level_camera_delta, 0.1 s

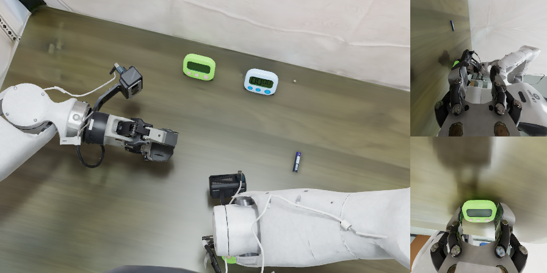R 64 1031 80, 0 100 0, 100 0 9, 72. L -62 869 243, 97 14 -17, 14 -99 -3, 48. Camera 1044, 0 96 28, 100 0 0

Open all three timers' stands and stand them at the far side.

R500482505508494506459 L500500500500500500499
